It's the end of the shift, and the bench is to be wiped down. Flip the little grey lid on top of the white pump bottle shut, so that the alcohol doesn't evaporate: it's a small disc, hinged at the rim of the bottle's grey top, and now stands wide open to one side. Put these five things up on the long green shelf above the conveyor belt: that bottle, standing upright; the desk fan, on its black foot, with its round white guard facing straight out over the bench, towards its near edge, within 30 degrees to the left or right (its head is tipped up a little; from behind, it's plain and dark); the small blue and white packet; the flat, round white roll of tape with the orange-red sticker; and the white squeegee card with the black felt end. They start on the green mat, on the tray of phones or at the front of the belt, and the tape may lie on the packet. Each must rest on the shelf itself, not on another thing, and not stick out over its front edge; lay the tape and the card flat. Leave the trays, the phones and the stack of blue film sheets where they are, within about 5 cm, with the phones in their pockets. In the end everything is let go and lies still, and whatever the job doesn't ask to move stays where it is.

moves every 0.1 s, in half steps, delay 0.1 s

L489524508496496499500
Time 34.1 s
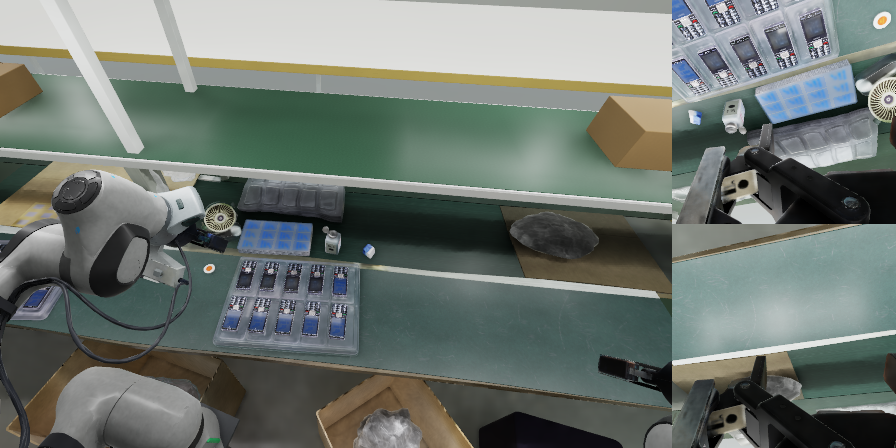C549 R636651297516588544405502530088e576609159 L426650368513588545406498533088e393608223

L478548517491490497500
L456592533483482496500
L441628551479474495500
L429652563473466496500
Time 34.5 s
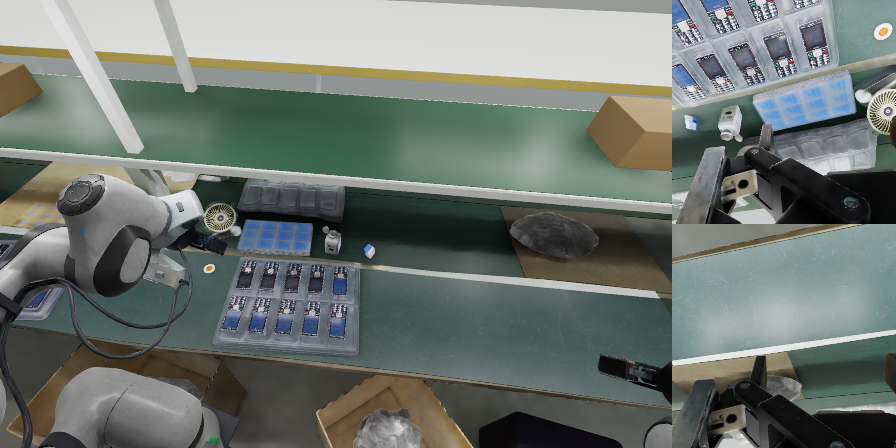C549 R636651297516588544405502530088e576609159 L422659370513590541404501528088e395604227

L424666570471464496500
L422668573469462499500
L420668573469462499500
L420668573468460501495
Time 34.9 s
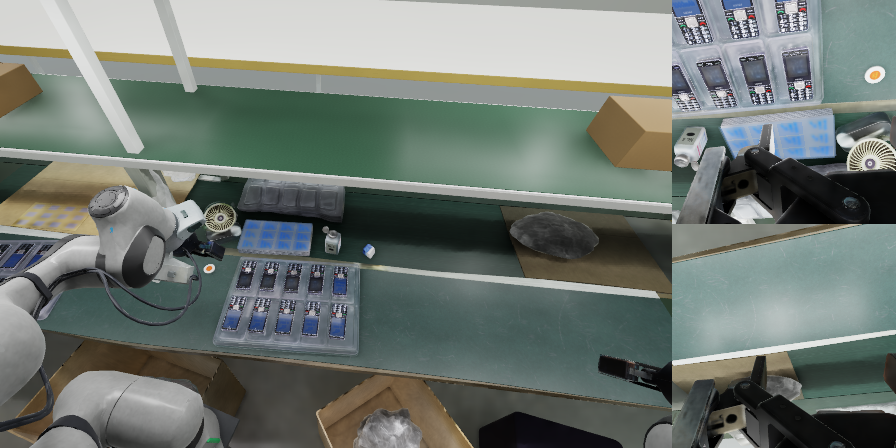C549 R636651297516588544405502530088e576609159 L411683377510595531401507510088e400592244

L420666573468460501495
L419662579470458503490
L420662583470458503495
L422664583470458505490
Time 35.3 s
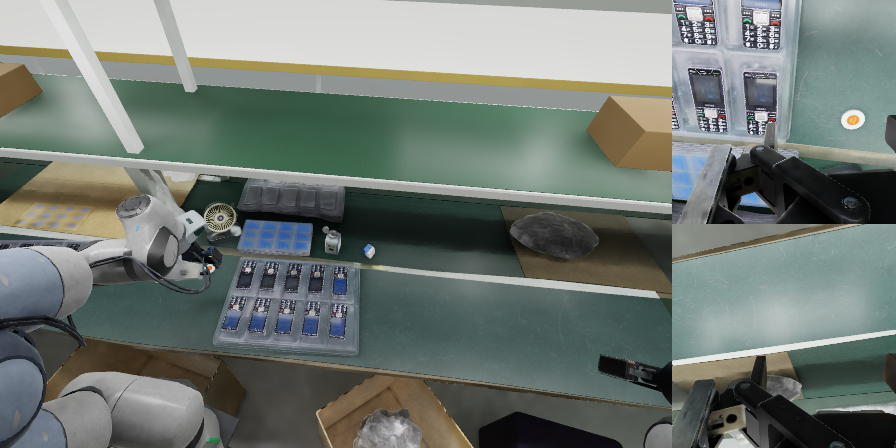C549 R636651297516588544405502530088e576609159 L400707384506598518401508490078e404583274

L422666583470460505495
L429652578475464506492
L436636572477468506500
L451604560485474506495
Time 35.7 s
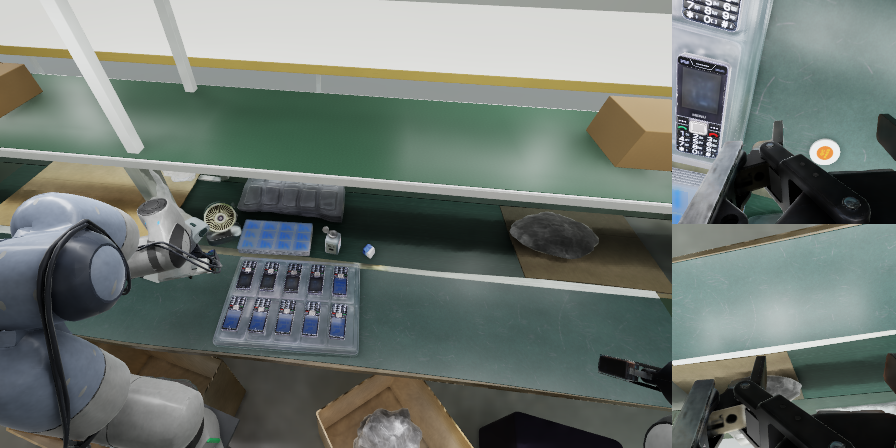C549 R636651297516588544405502530088e576609159 L390729392502600505404503472070e407585304

L463574550488480504500
L477540536494486503500
L488516524498490500500
L496502517502494498500
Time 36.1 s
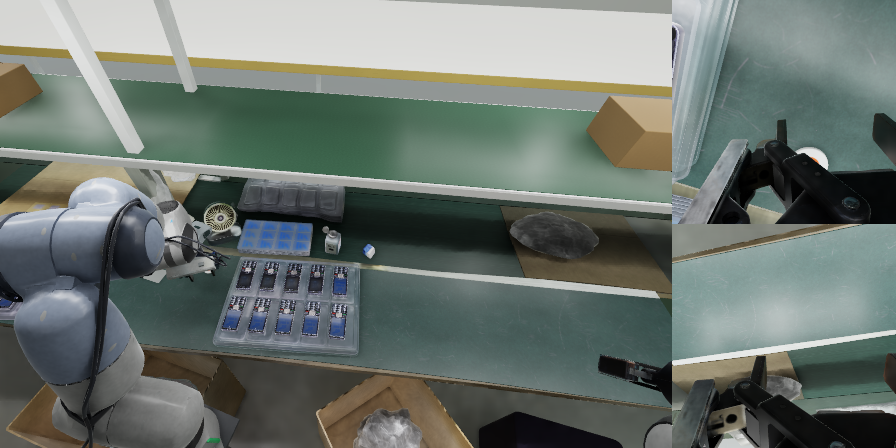C549 R636651297516588544405502530088e576609159 L386738397499600499406498466068e409591319

L500496510502494498500
L499496508
L499496508
L499498508
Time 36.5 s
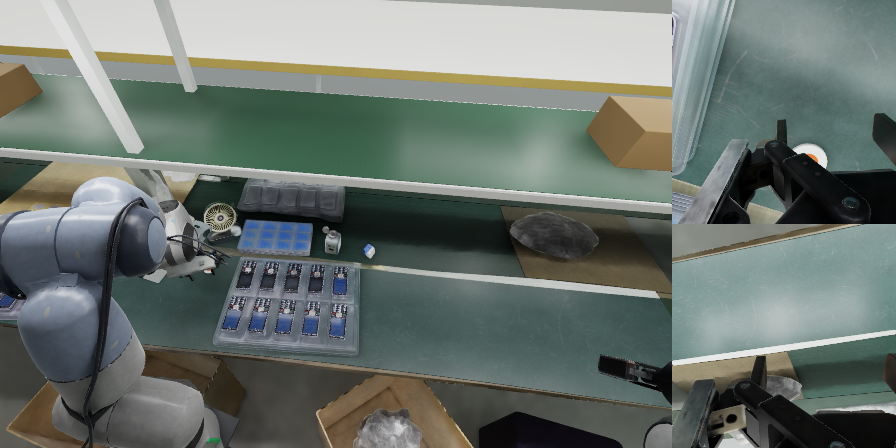C549 R636651297516588544405502530088e576609159 L386738398499600500406499465068e409591320

L501498504
hold
hold
hold
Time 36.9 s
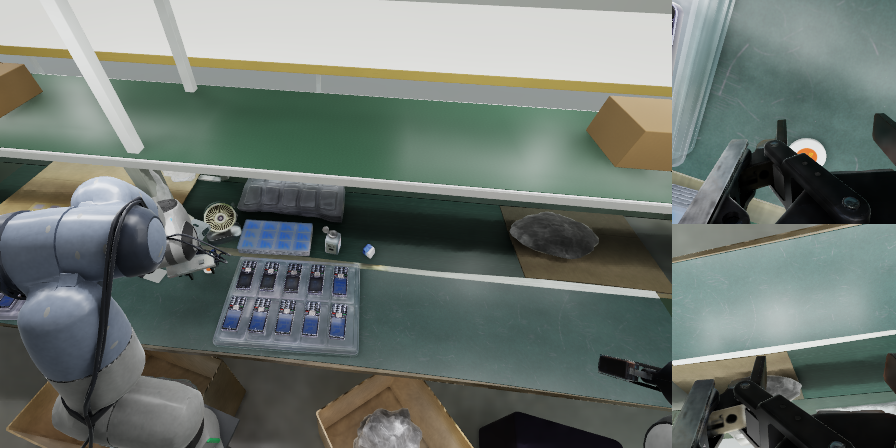C549 R636651297516588544405502530088e576609159 L386738398500600500407500464068e409591320

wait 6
L497508521
L496514541
L494522566
L490532580
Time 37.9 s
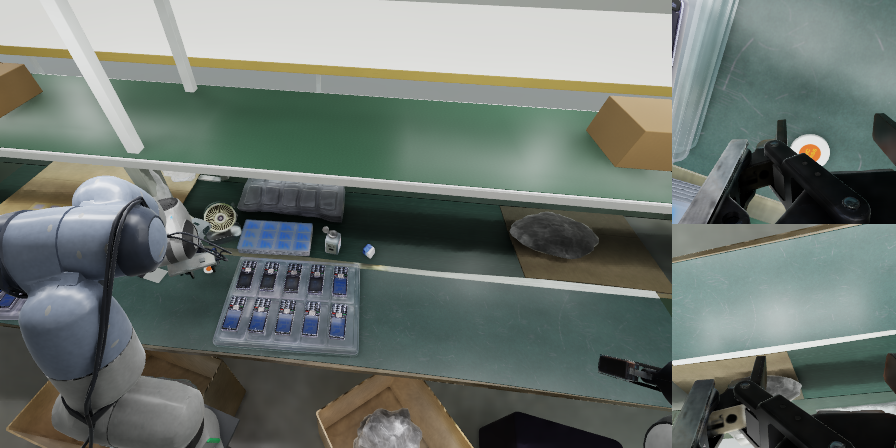C549 R636651297516588544405502530088e576609159 L386738402500600501407500463068e409593322

L490544568
L489550550
L492548528
L492538515
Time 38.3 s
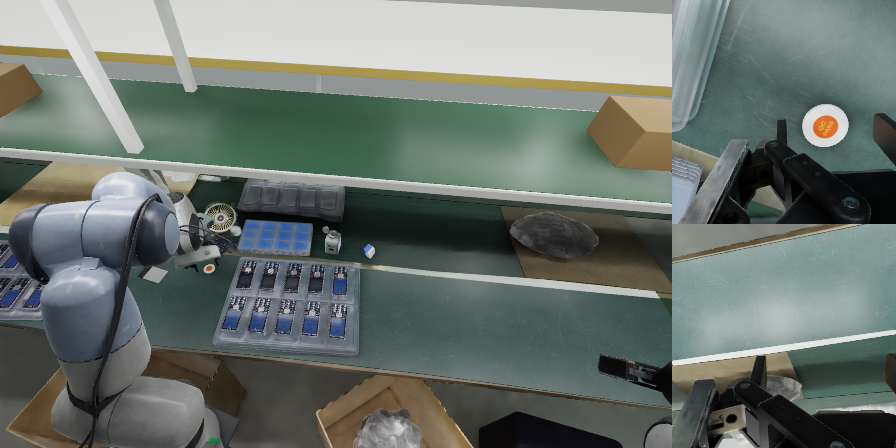C549 R636651297516588544405502530088e576609159 L386744410500600499408500462068e410597329

L493526509
L493516509502506502500
L491510507504506501500
L491506507504506501500
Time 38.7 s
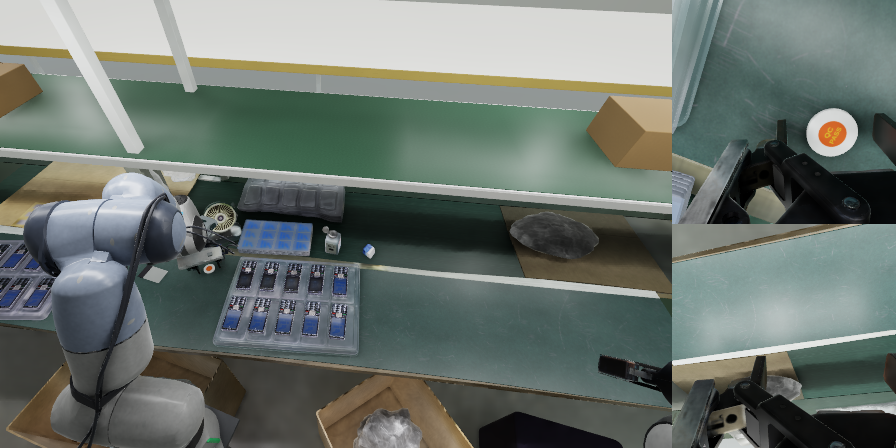C549 R636651297516588544405502530088e576609159 L386747410500600498408499462068e410600333

L491504507504506501500
L491504507504506501500
L493504507504506501500
L493504507504506501500
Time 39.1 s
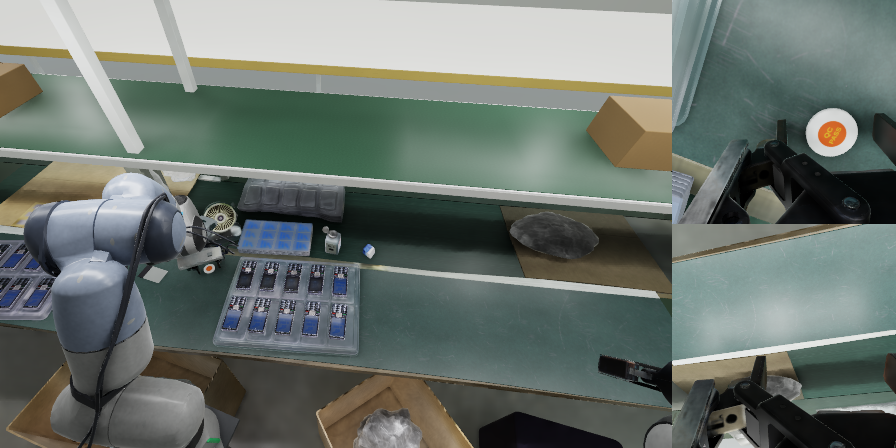C549 R636651297516588544405502530088e576609159 L386747410500600498408500462068e410600333

L495504505504506501500
L496504503
hold
hold
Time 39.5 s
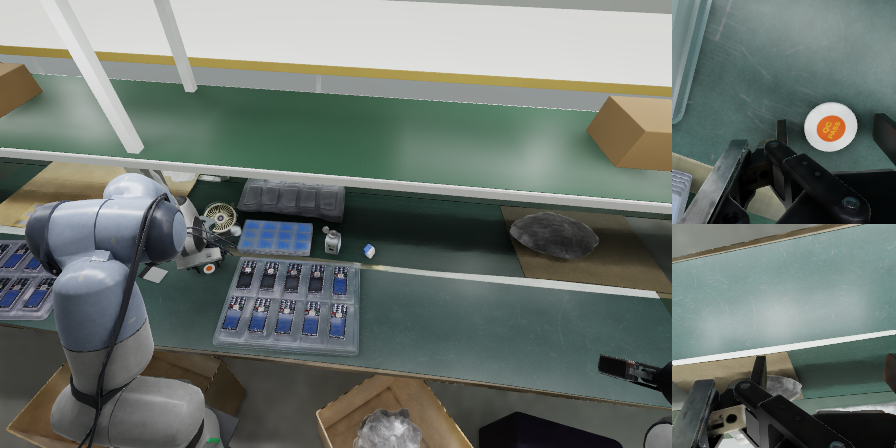C549 R636651297516588544405502530088e576609159 L385747411500600500407500464068e410600333

hold
hold
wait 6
L500498498500500500460
L500498498500500500460
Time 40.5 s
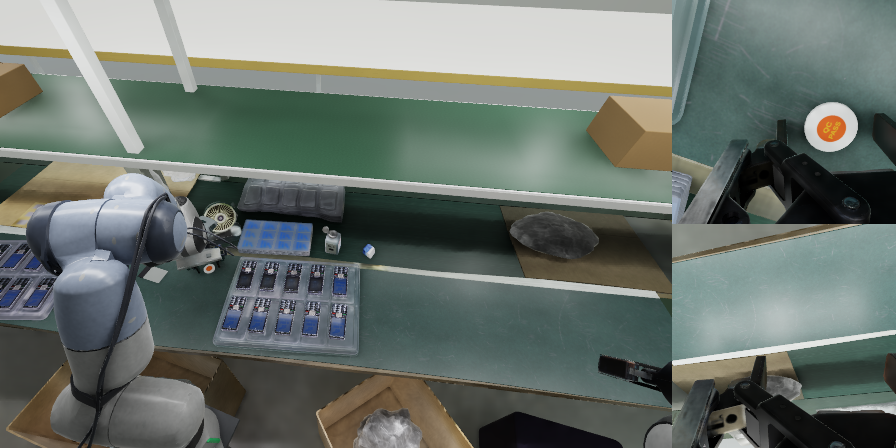C549 R636651297516588544405502530088e576609159 L385748411500600500407500464067e410600333

L500498498500500500460
L501500496498500500460
L503498491498500500461
L503498493498500500461
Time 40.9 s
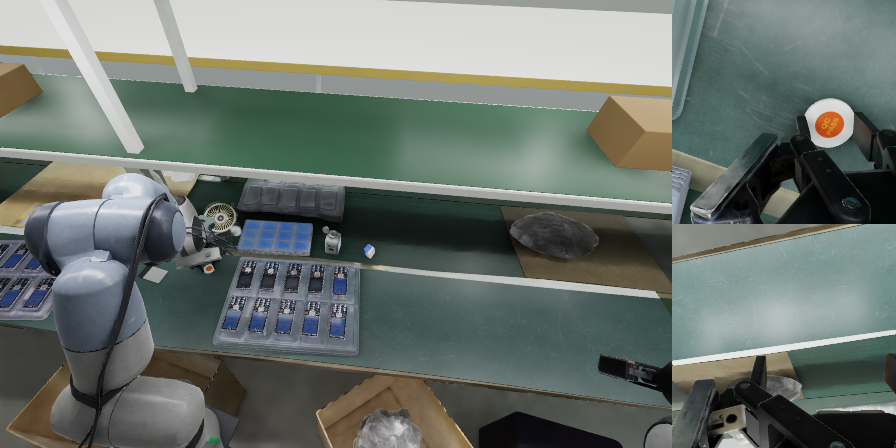C549 R636651297516588544405502530088e576609159 L384747412500600501407500464039e410600333

L503498493498500500462
L503498493
L503498493
L503498493
L503498493
L503498493
L503498493
L503498493
L503498493
L503498493
L503498493
L501498494
L499498494
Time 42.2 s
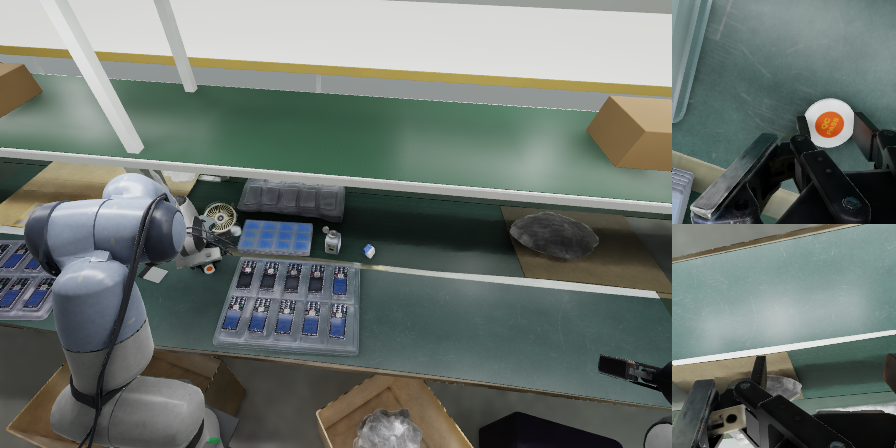C549 R636651297516588544405502530088e576609159 L385747411500600500407500464039e410600333

L495498497
L496498499
L494498501
L496498501
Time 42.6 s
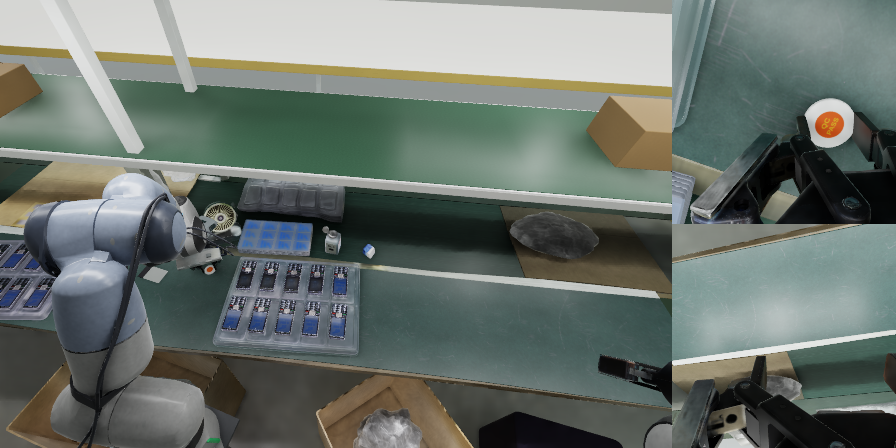C549 R636651297516588544405502530088e576609159 L385747410500600500407500464039e410600333

L496498503
L496498503
L496498503
L496498503
L498498502
hold
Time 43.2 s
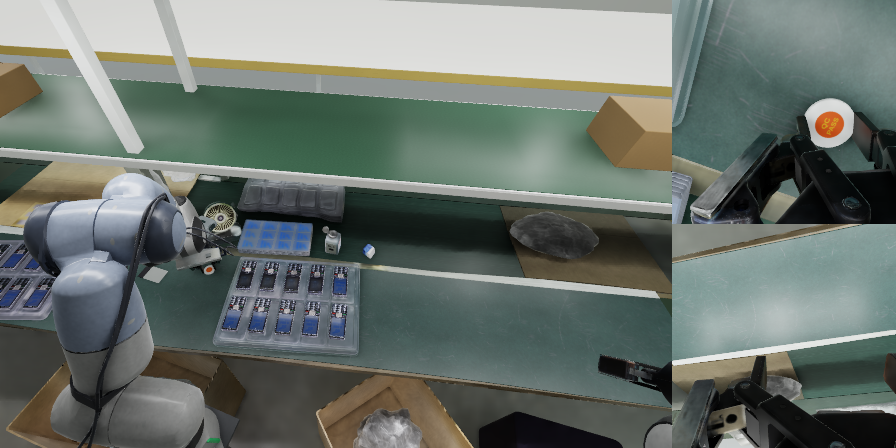C549 R636651297516588544405502530088e576609159 L385747410500600500407500464039e410600333

L501498504
L501498504
L498478484
L497460464
L497432426
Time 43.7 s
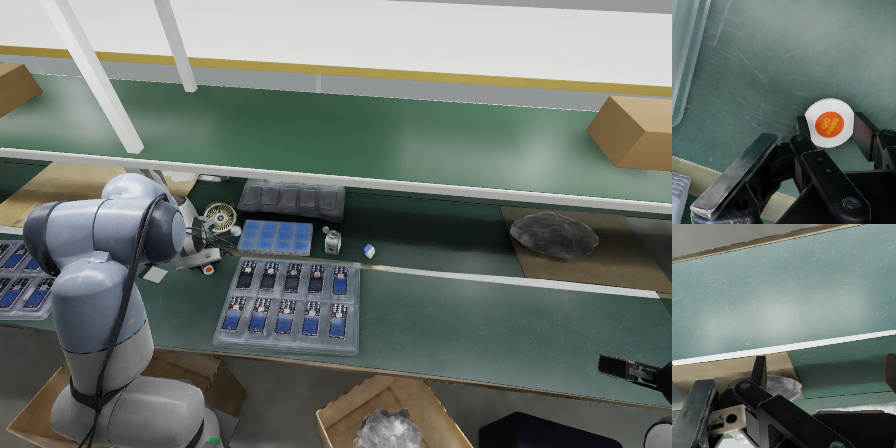C549 R636651297516588544405502530088e576609159 L384746410499600500407499464039e410598330

L502410394
L510378381503500495490
L518354380507500493490
L521326410509502491490
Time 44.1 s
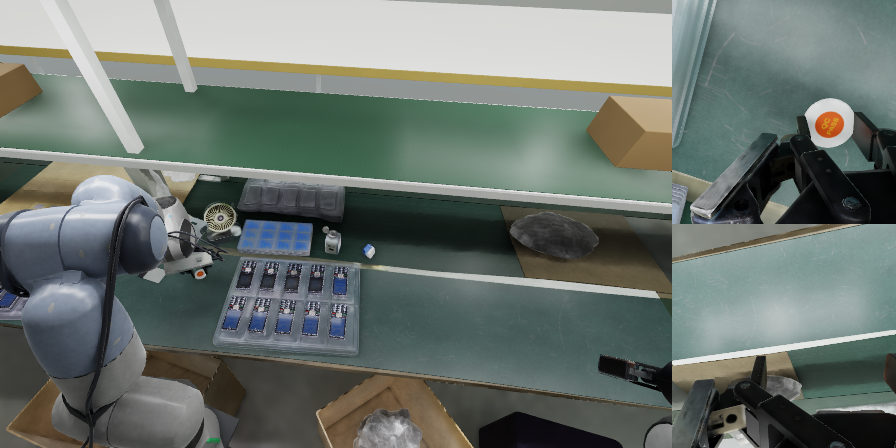C549 R636651297516588544405502530088e576609159 L383733396498600499407498464039e408589314

L521310440509502491490
L519300469509502493490
L514298488509502495490
L510302498510502497490
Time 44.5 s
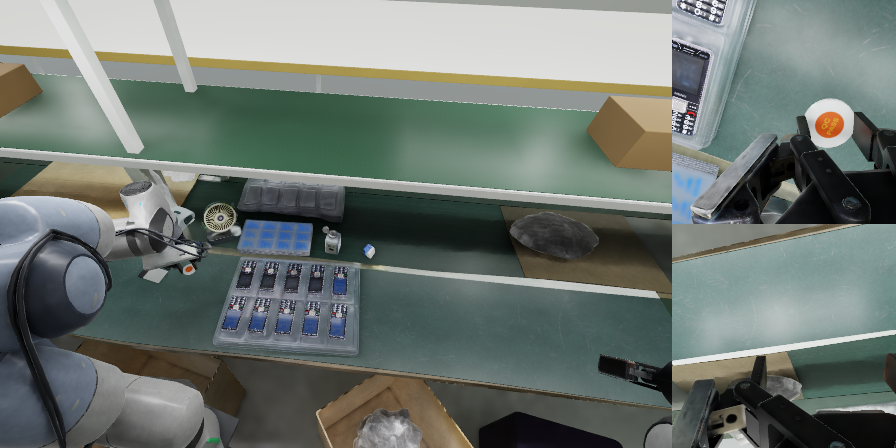C549 R636651297516588544405502530088e576609159 L385705388502600502406502465039e404582287

L505302507508502499490
L502302514508500501490
L500300516507500503490
L501300518507500503490
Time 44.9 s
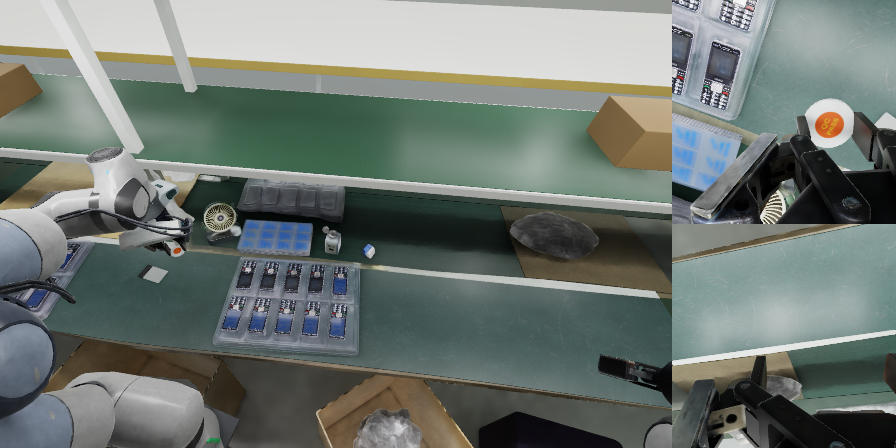C549 R636651297516588544405502530088e576609159 L387678386504600505406506465039e402583269

L501300518505502503490
L503300518505502503490
L503300520505502503490
L508300523505502503490
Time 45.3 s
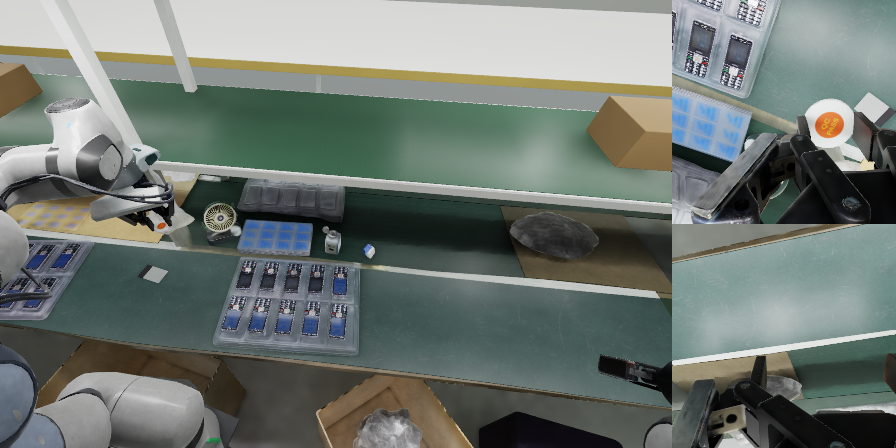C549 R636651297516588544405502530088e576609159 L386650386503600507406506465039e402584263

L510302529505502503490
L518330566505502503490
L526358605505502503490
L533418651
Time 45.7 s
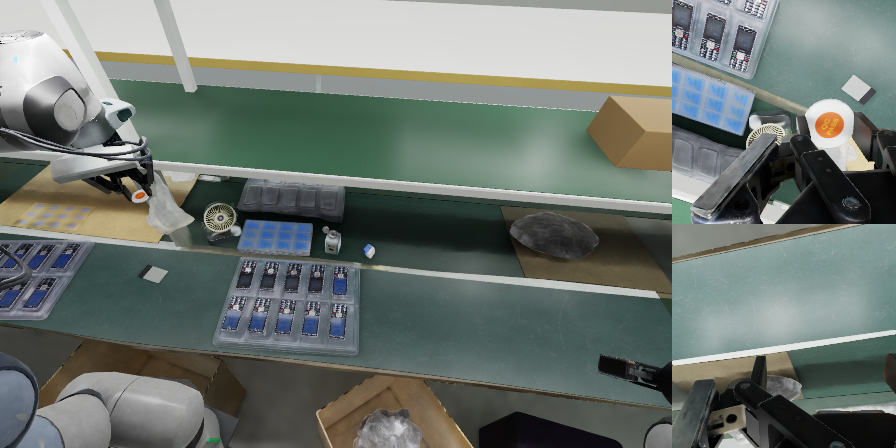C549 R636651297516588544405502530088e576609159 L385623387501599512407505465039e402583266

L540468682498502502490
L545506700
L547522703498502498490
L545522703
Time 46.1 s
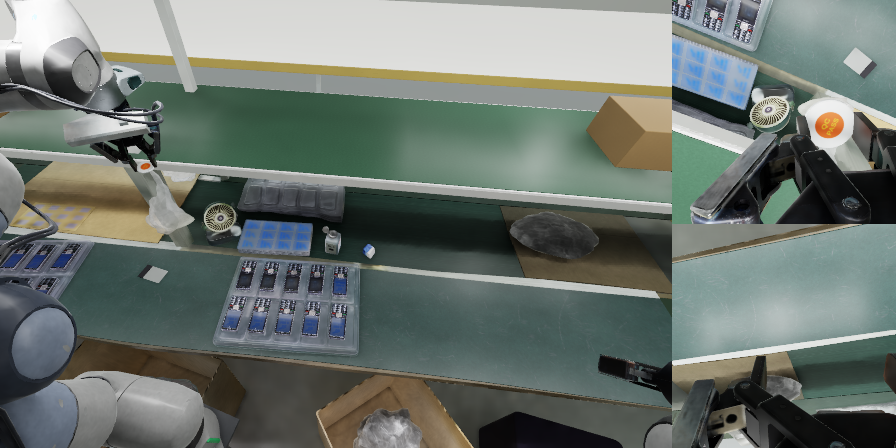C549 R636651297516588544405502530088e576609159 L388620406497599511407501463039e405582283

L543516700503502495490
L541518688503504495490
L537524678503504495490
L531540639493504493490
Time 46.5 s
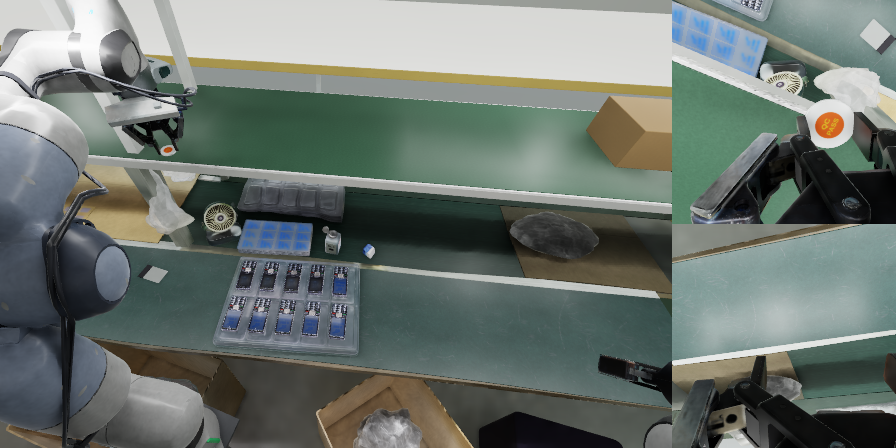C549 R636651297516588544405502530088e576609159 L391624428495599512407500462039e408585304

L525556599485504492490
L520556568482504491490
L520548552484506490490
L520536541490506489490
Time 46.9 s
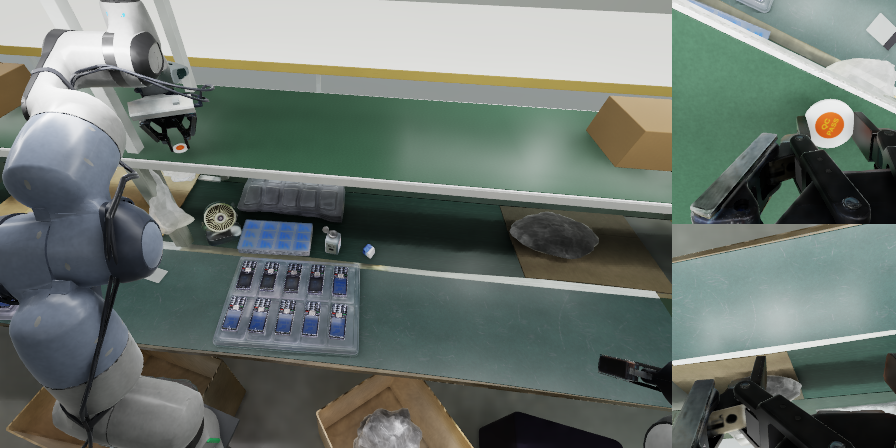C549 R636651297516588544405502530088e576609159 L391631436495600503408497461039e410590318

L522528535492508489490
L523520533496508488490
L523514533498508490490
L523512533500508490490
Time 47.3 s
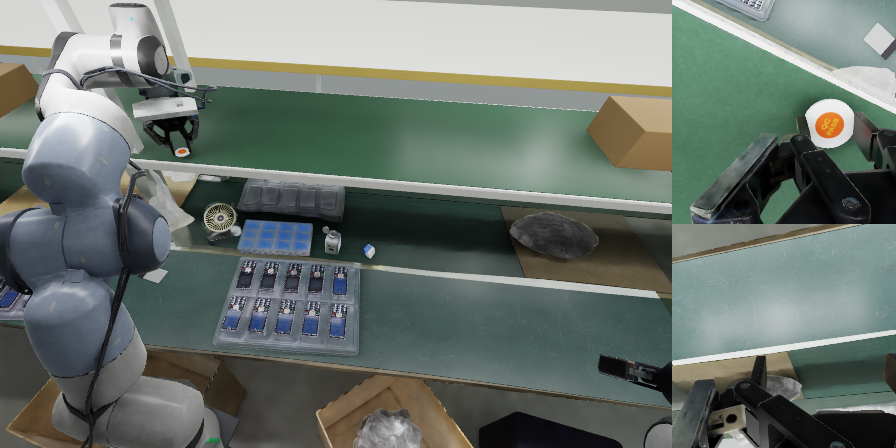C549 R636651297516588544405502530088e576609159 L391634436495600500408495460039e410592322

L523510533500510490490
L523512533500510490490
L523512533500510490490
L519512533501508492490
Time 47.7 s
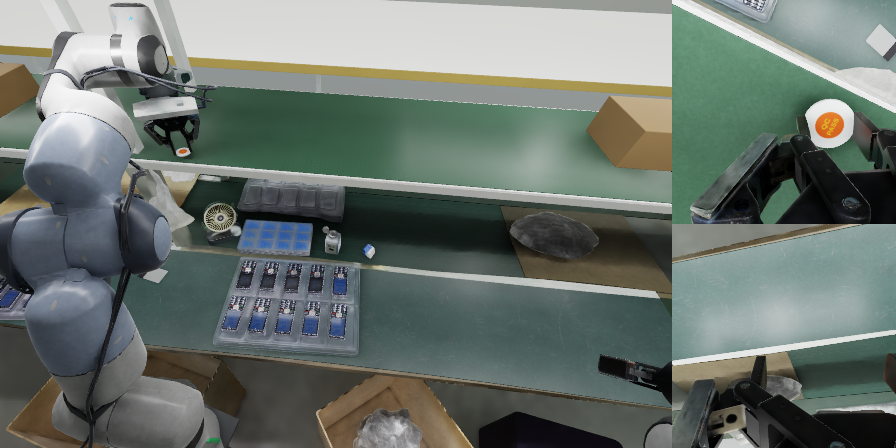C549 R636651297516588544405502530088e576609159 L392634437497600499408497461039e410593323

L512506528501506496490
L507500521
L504492512
L504492501
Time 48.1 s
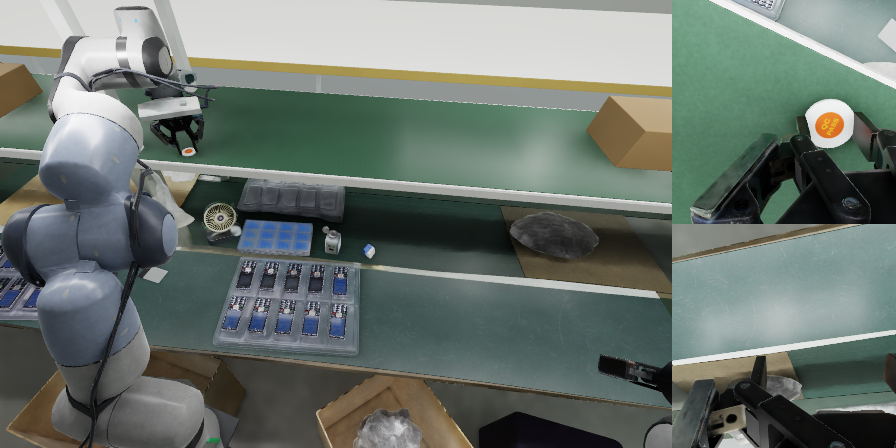C549 R636651297516588544405502530088e576609159 L394636441499600499407499464039e410595327

L501492496
L501494494
L501496494
L501498494
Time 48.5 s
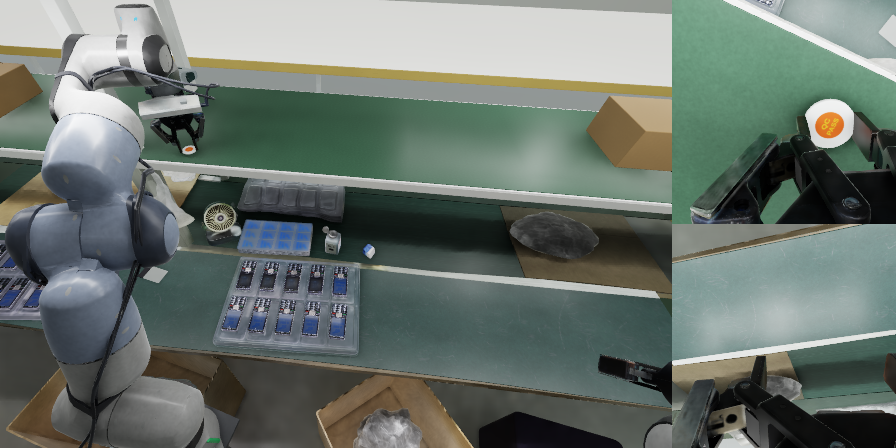C549 R636651297516588544405502530088e576609159 L394635441499600500407499464039e410596327

L501498494
L501498494
L501498494
L501498494
L501498494
L501500494
L501500494
L501502496
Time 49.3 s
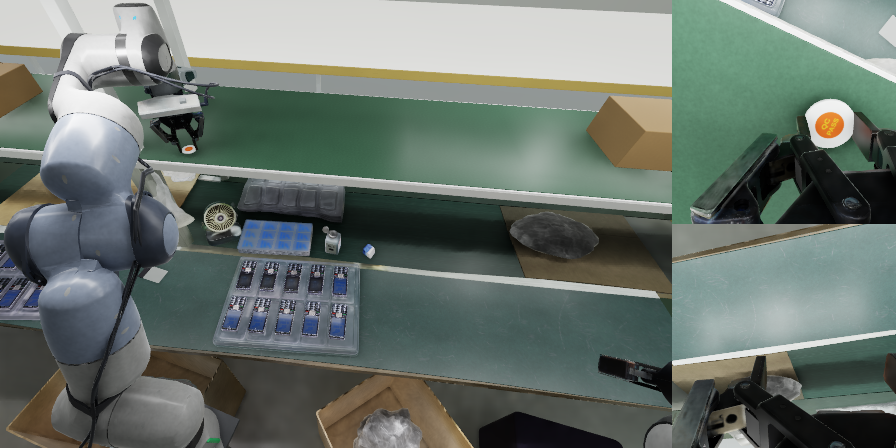C549 R636651297516588544405502530088e576609159 L394635441499600500407499464039e410596327

L501504496
L499506496
L500504498
hold
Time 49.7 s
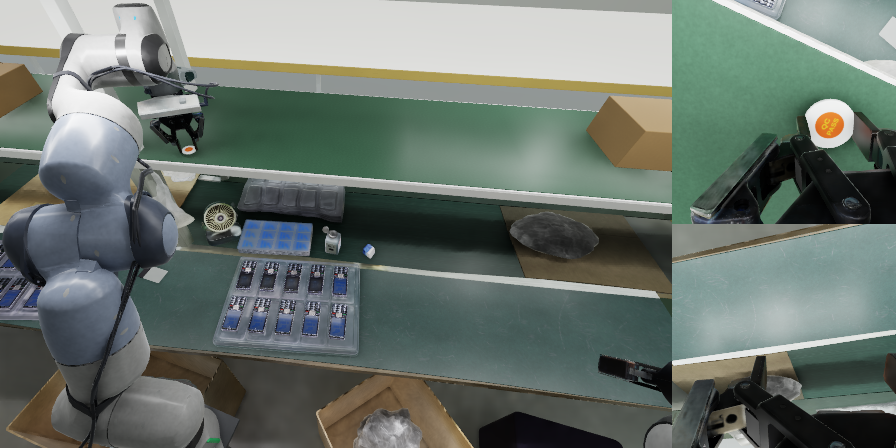C549 R636651297516588544405502530088e576609159 L394635440500600499407499464039e410595327

hold
hold
hold
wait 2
L499500504502500500520
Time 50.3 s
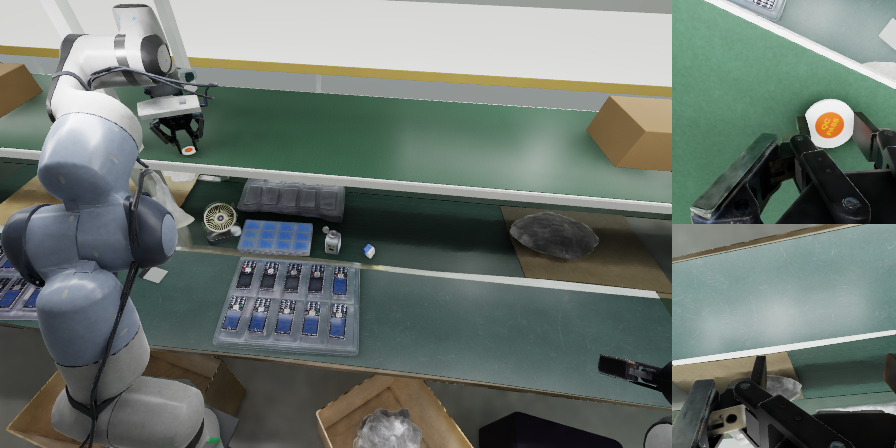C549 R636651297516588544405502530088e576609159 L394635440500600499407500464039e410595326

L498500502502500500520
L500502502500500500520
L500500500500500500514
hold
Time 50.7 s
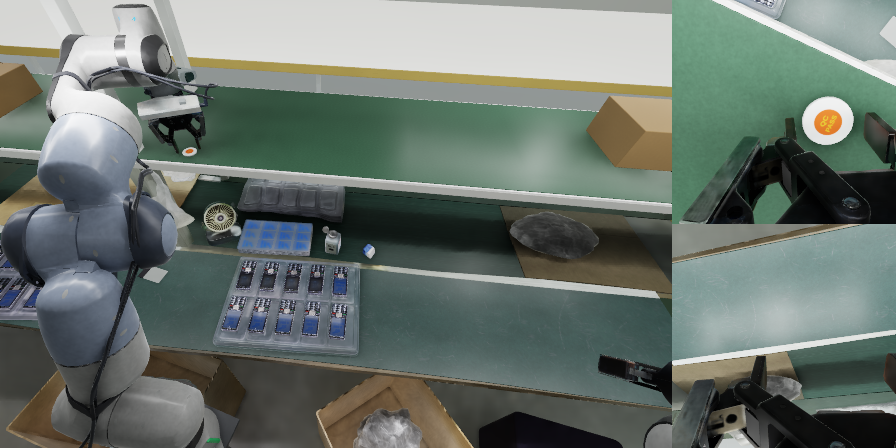C549 R636651297516588544405502530088e576609159 L394635441500600500407500464059e410595326

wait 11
L504478489
L509454478
L501436441500510500500
L494422410498518500500
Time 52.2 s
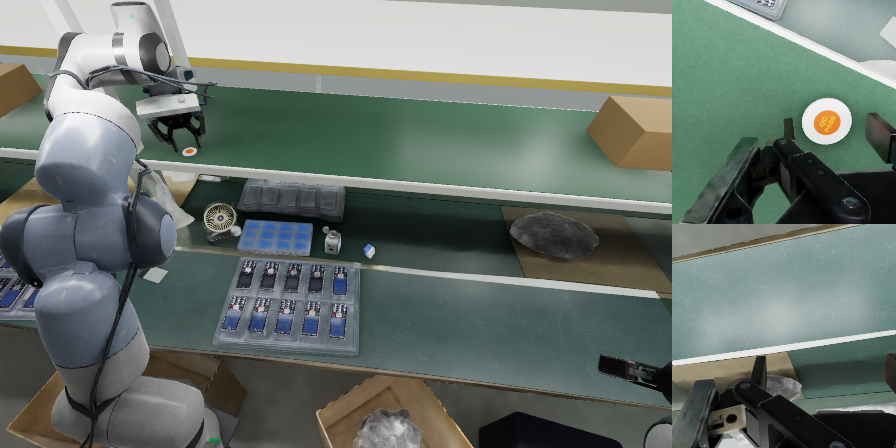C549 R636651297516588544405502530088e576609159 L395631438500600501407501464059e409593323

L470442371498534502500
L450470342497548505500
L438498321496556503500
L435514312498560502500
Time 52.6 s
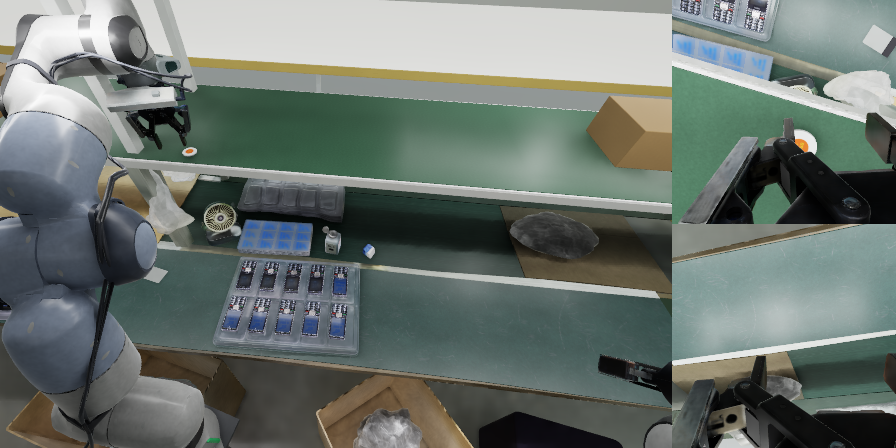C549 R636651297516588544405502530088e576609159 L390622421500600500402500481059e408587308

L431532316500564502500
L426544321500568502500
L419572340500572502500
L414594359502574502500
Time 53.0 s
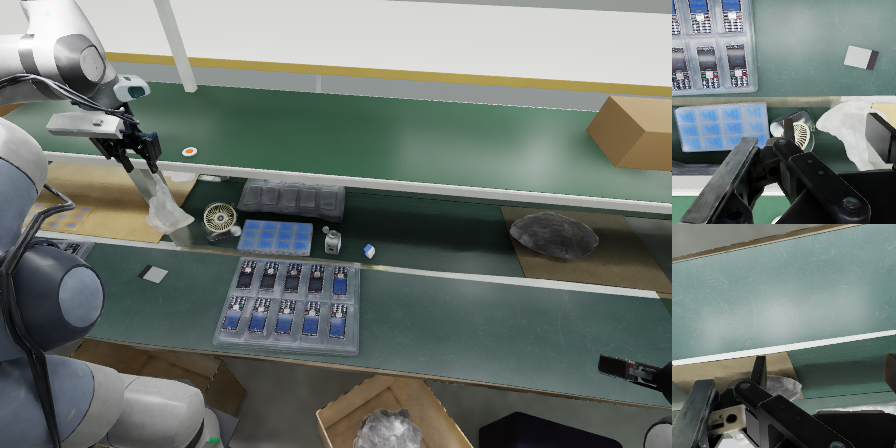C549 R636651297516588544405502530088e576609159 L380626396500600498401500513059e404582284

L413624394502574502500
L413642420502574502500
L417656450500570502500
L419660470500568502500
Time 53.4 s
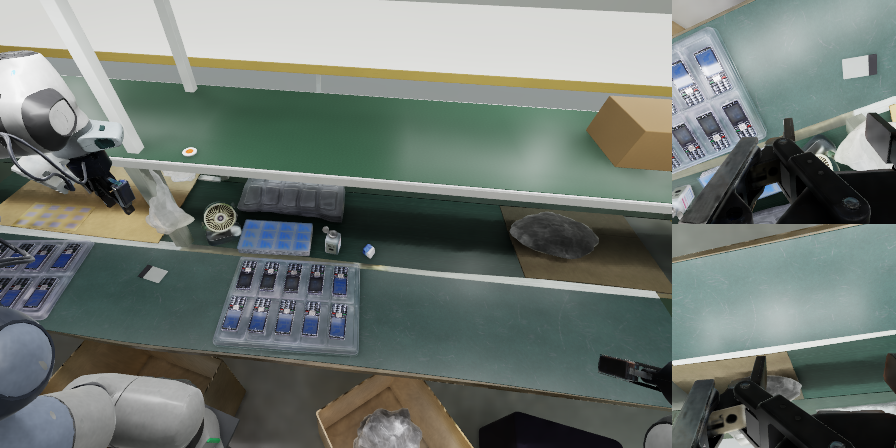C549 R636651297516588544405502530088e576609159 L367645382501600499412501547059e401583269

L420660482501566504500
L419656488501564504500
L418654490501564504500
L414652495499564504500
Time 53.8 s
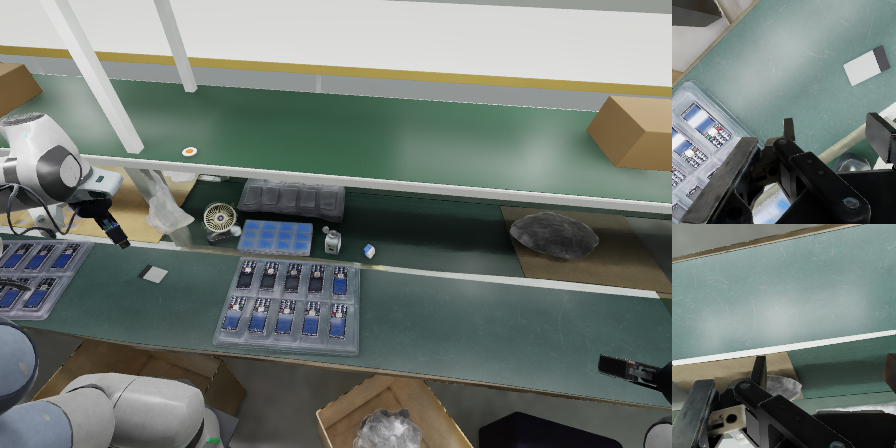C549 R636651297516588544405502530088e576609159 L357670378502600500431501573059e398583268

L409654498499564506500
L405656500497564507500
L401660503495564509500
L402660505495564509500
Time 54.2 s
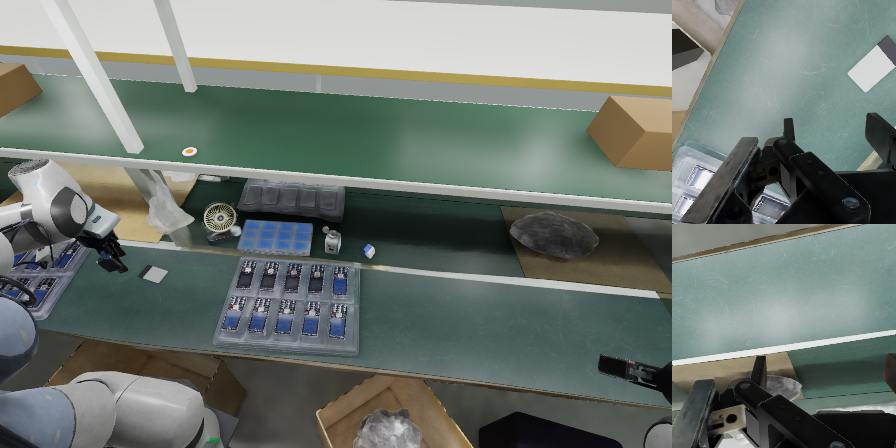C549 R636651297516588544405502530088e576609159 L348693376502600502458499591059e396583276

L408662520495564507500
L412666534495566507500
L425658564494568511511
L437652591492568513511
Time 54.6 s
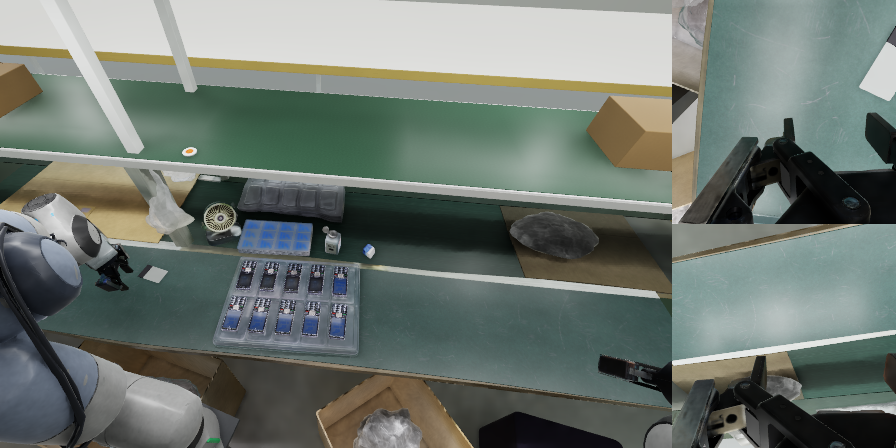C549 R636651297516588544405502530088e576609159 L342714377505600504486497599059e397584294

L452626607492560515516
L463606615492554511506
L468576598495540509508
L470550579499530504500
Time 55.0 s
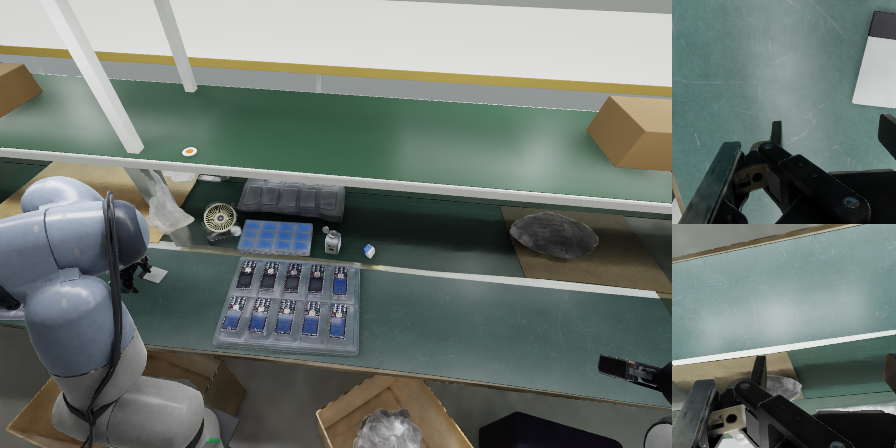C549 R636651297516588544405502530088e576609159 L341734390501600500517500598075e402593321

L466526556500518502500e481536547
L467510537502512502500e480522525
L467502525502506502500
L468498517500506502500
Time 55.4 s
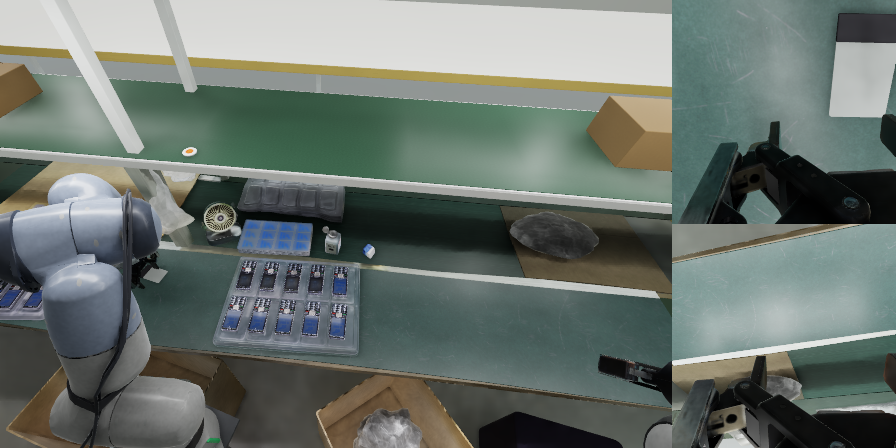C549 R636651297516588544405502530088e576609159 L341737395502600500523499597078e401597328

L472498516501506504500
L474498516499506504500
L478500514498506502500
L481504509
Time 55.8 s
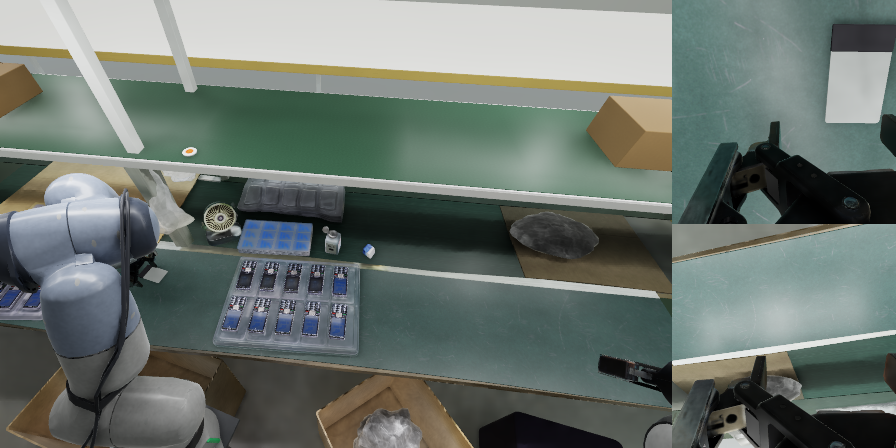C549 R636651297516588544405502530088e576609159 L339736396501600502524498597078e400597328

L488508502
L494508499
L500506498
hold
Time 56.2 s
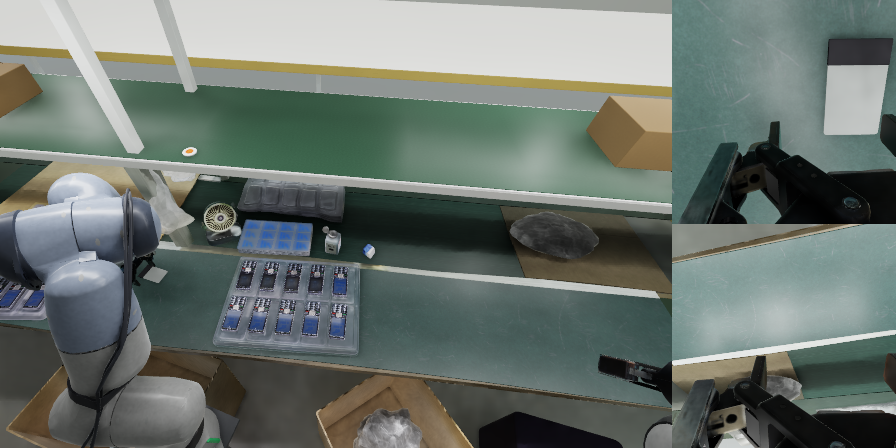C549 R636651297516588544405502530088e576609159 L337737397500600500525500597078e400599330

L504496497
L504494497
L502494498
L502494498
L502494498
L502494498
L504494497
L504494497
L499508520
L494520541
L490536554
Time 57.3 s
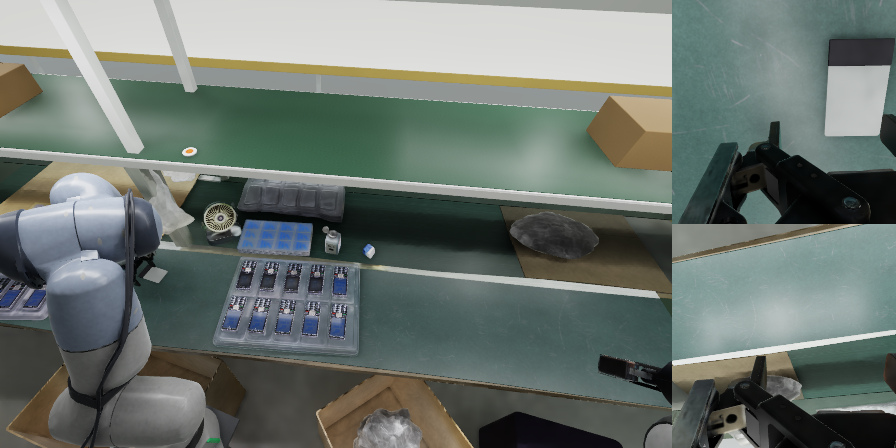C549 R636651297516588544405502530088e576609159 L337737398500600500526500597078e399600331

L487556561e471550551
L487566547e469550549
L489568532
L487558518
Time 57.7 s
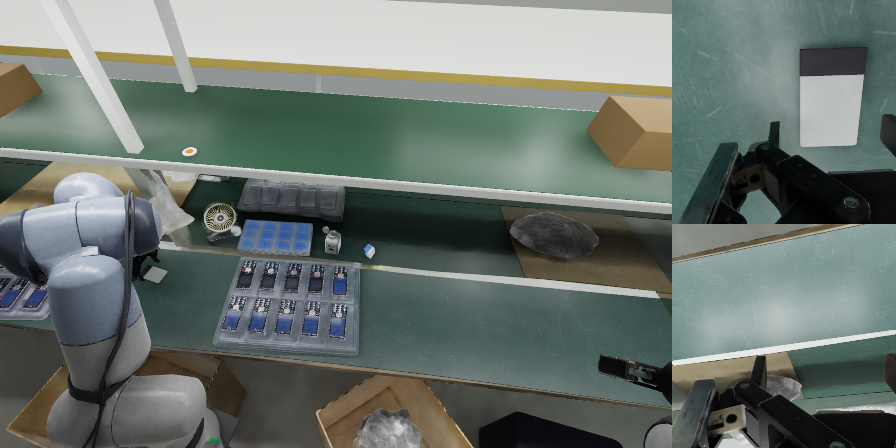C549 R636651297516588544405502530088e576609159 L337742404502600500527499596078e397603334

L488544512501496506500
L492532513501498506500e484518515
L494524513e485514510
L494520511
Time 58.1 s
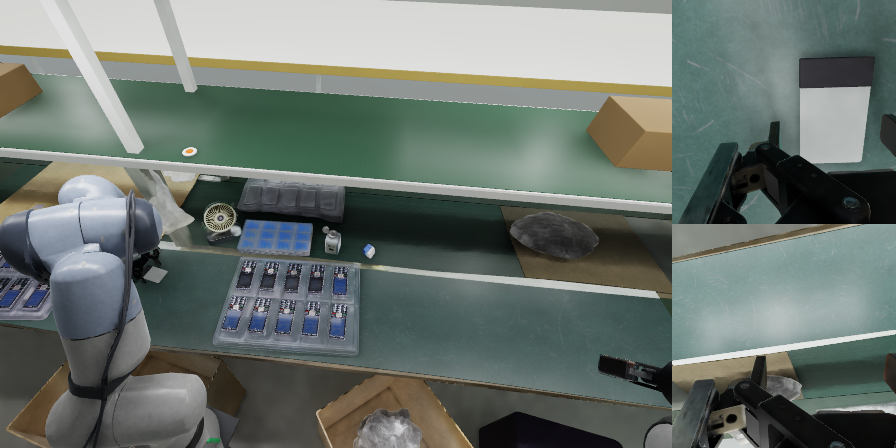C549 R636651297516588544405502530088e576609159 L336745404501600499527500596078e395605336

L493518509
L493516509
L497516507
L497514505
